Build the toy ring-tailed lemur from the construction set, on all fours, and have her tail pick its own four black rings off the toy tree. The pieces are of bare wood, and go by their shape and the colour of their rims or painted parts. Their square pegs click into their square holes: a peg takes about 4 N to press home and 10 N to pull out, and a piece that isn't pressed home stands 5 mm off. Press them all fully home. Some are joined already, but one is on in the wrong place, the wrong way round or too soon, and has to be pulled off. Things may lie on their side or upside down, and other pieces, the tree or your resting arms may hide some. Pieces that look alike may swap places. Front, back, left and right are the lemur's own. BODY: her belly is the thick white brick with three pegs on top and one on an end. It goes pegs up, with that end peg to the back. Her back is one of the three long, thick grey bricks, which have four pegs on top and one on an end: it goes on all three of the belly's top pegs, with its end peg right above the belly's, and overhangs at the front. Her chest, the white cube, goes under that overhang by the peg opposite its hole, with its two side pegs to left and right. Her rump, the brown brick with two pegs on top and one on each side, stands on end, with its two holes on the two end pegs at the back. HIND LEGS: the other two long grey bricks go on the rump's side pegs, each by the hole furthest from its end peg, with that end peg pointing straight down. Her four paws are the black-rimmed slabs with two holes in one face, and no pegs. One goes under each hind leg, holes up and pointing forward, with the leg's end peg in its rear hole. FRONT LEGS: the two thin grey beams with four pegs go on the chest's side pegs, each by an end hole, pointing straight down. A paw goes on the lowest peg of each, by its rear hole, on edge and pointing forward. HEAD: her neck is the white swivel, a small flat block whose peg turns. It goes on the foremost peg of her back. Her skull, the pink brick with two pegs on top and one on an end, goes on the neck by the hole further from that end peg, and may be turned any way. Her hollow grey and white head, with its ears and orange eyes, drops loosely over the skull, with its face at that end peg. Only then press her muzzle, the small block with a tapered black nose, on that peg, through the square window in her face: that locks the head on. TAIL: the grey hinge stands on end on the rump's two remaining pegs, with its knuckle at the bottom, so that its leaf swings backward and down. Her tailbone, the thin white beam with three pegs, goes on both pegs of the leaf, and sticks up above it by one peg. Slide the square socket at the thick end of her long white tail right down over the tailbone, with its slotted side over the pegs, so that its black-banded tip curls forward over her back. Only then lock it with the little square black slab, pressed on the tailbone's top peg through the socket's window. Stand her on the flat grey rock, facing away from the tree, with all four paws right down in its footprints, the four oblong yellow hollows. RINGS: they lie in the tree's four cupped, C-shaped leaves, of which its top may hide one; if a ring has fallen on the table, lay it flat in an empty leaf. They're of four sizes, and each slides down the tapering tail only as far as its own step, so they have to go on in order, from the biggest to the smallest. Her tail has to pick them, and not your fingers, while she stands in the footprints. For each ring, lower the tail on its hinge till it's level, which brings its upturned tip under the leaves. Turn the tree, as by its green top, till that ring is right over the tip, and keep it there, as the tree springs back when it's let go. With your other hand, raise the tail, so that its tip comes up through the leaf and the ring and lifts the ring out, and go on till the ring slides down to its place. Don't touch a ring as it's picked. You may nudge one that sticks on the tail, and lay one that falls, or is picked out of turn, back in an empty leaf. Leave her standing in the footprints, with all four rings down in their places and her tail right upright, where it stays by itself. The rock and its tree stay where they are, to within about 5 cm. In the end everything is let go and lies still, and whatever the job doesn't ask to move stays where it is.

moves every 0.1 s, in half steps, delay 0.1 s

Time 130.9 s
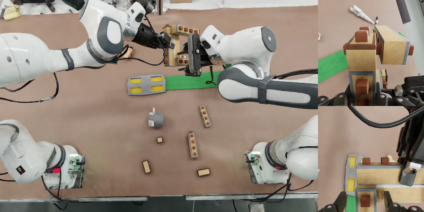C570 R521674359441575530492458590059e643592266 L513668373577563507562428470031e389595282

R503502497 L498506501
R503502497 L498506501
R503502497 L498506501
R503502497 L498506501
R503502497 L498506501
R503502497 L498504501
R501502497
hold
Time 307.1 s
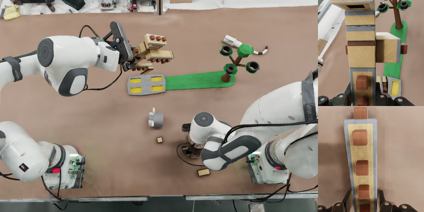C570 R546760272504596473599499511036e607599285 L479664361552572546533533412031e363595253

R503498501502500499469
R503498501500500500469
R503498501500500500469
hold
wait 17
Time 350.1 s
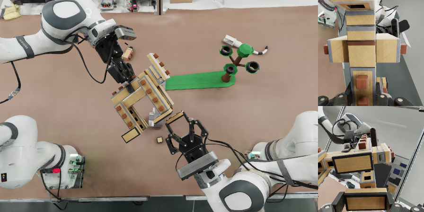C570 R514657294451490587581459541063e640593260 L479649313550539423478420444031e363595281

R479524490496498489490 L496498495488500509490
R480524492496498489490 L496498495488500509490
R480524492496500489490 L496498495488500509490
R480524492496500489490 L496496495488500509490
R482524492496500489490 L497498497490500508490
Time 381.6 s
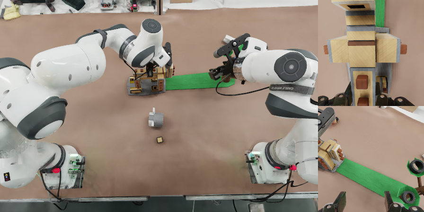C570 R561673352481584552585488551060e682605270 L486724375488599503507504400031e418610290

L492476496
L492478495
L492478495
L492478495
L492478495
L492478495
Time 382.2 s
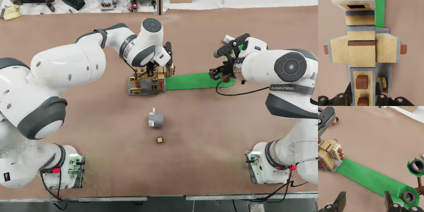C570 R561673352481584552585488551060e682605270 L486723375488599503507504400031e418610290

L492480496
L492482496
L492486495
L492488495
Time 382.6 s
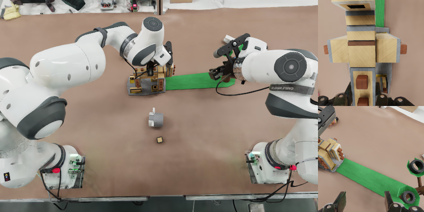C570 R561673352481584552585488551060e682605270 L486722375487599503507504400031e418609290

L492490495
L492490495
L492490495
L492490495
L492490495
L494494494
L494498494
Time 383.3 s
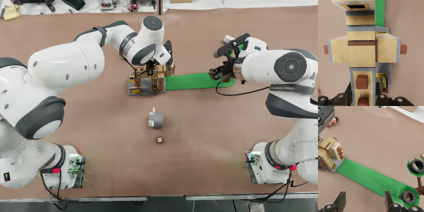C570 R561673352481584552585488551060e682605270 L486721375487599503507504400031e418609290

L494502494
L494504494
L494506494
L494506494
L496504495
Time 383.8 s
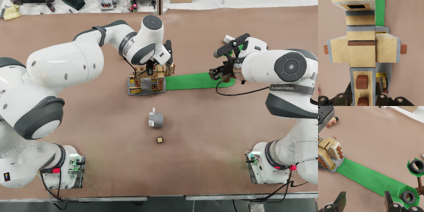C570 R561673352481584552585488551060e682605270 L486720375487599503507504400031e417609290

L496502495
L499502496
L499502496
R501498496499500498500 L499502496
R500494494501500496500 L499502496
R502474476502498482500 L499502496
R503454461504494471500 L499502496
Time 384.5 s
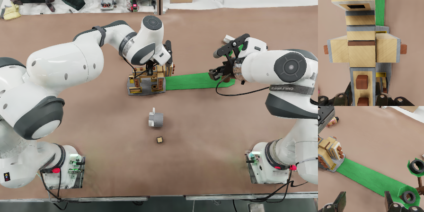C570 R561673351482584552585487551060e682605270 L485720375487599503508504400031e417609290

R487440441507490455500 L499502496
R467440427507486444500
R430486436507486438500
R396534453506486436500
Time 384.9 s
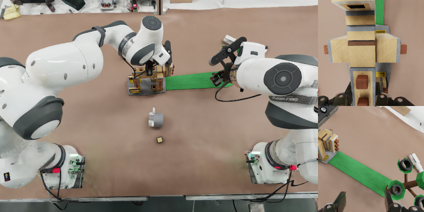C570 R561666343496582557579468553060e676602271 L485721374487599503508504400031e417608290

R367590474503488437500
R352624492501492440500
R349640506500496447500
R351644516501498455500
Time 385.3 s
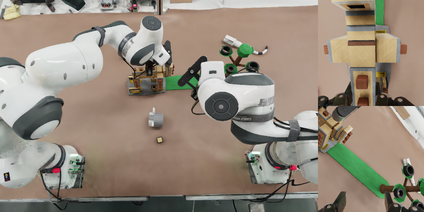C570 R544676338513578561563446556060e649594274 L485721374487599503508504400031e417608290

R353644524502498463500
R356644527502498471500
R360644530502498476500
R360646532503498478500
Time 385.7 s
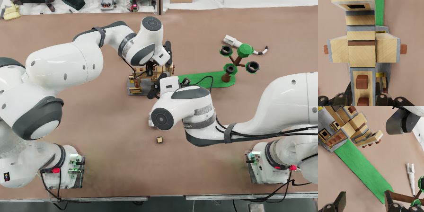C570 R524698340526573563551434556060e612597277 L485721374487599503508504400031e417608290

R360646532504498477500
R358650531504498477500e311648535
R362650529503498478500e325668534
R368648529502500476500
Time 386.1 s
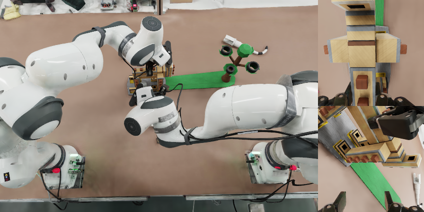C570 R504720344531568566542428555060e585613280 L485721374487599503508504400031e417608290

R390628532499502479500
R407608532497502480500
R439572524495502485500
R462544518493502488500
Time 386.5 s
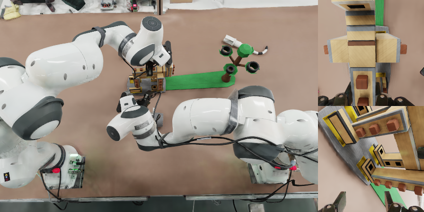C570 R488738346536563569536423552060e567635282 L485721374487599503508504400031e417608290

R484520510493502492500
R498506507491502493500
R506504504489502493500
R510504503489502493500
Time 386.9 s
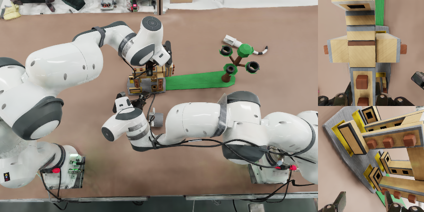C570 R484741348537562570535421551060e563644282 L485721374487599503508504400031e417608290

R512508504489502493500
R514510503489502493500
R514510503489502493500
R514510503489502493500
R514510503489502493500
R514510503489502493500
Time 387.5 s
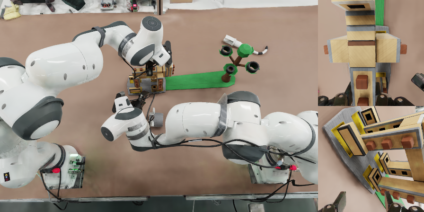C570 R483741348537562570535421551060e563644282 L485721374487599503508504400031e417608290

R513512502489504493500
R508510499492504496500
R504508499495502498500
R501508496
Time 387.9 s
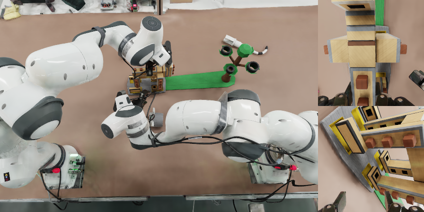C570 R485741349539563568533422553060e563644283 L485721374487599503508504400031e417608290

R500508494
R500508494
R501508496
R501508496
R501508496
R501506497
R499504498
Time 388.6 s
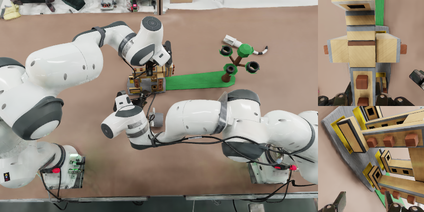C570 R485742348539563567533422554060e563644283 L485721374487599503508504400031e417608290

hold
hold
hold
hold
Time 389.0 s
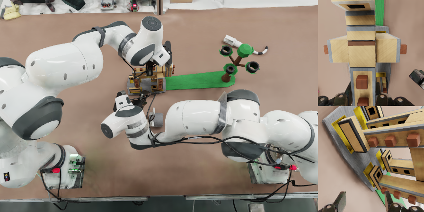C570 R485742348539563567533423554060e563644283 L485721374487599503508504400031e417608290

L500504500
L499508503499502498490
L499512504
L502514506
L502512506
L504510505
L504508505
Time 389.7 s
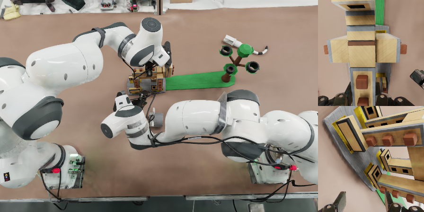C570 R485742348539563567533423554060e563644283 L485722374487599503508504400031e417608290

L504506505
L504506505
L504506505
L504506505
L504506505
L504506505
L504506505
L504506505
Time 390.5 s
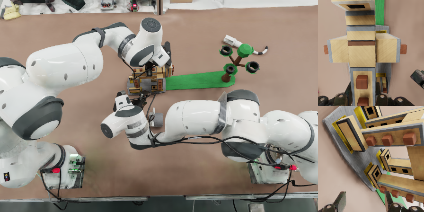C570 R485742348539563567533423554060e563644283 L485722374487599504507505400031e417608290

L503506503
L505506502
L507506502
L507506502
L507506502
L507506502
L506506500
L507506502
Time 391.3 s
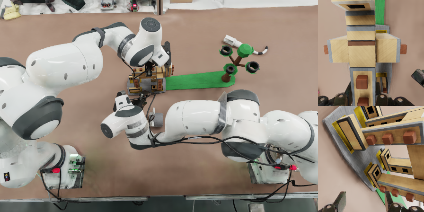C570 R485742348539563567533423554060e563644283 L485722375488599504507505400031e417608290

L505504502
L505504502
L505504502
L505504502
L505504502
L505504502
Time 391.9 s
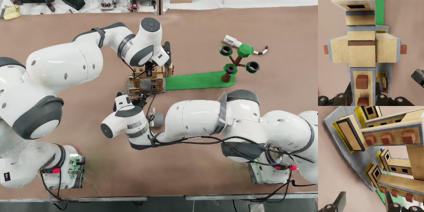C570 R485742348539563567533423554060e563644283 L485722375488599503507504400031e417608290

L505502502
L503500503
L503498503
L503498503
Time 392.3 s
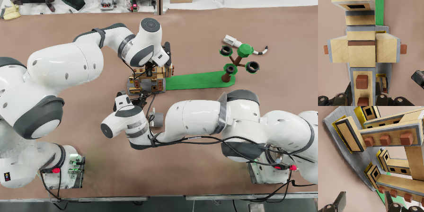C570 R485742348540563567533423554060e563644283 L485723374488599503507504400031e417609290

L503498503
L503502503
L505508502
L503508503
L503506503
L503502503
L503498503
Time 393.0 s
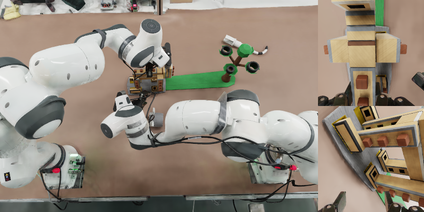C570 R485742348540563567533423554060e563644283 L485724374488599503507504400031e418609291

L503496503
L501496504
L501496504
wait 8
L499502498
L499504498
L499504498
L499506498
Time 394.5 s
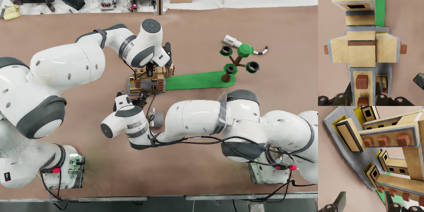C570 R485742348540563567533423554060e563644284 L486724375488599503507504400031e418609291

L499506498
L500506500
L499508498
L499510498
L499510498
L499510498
L499510498
L499510498
L499510498
L499510498
L499510498
L499510498
L496510499502500499490
L494510500
L494510500
L494510500
L494510500
L494510500
L494510500
L493510498
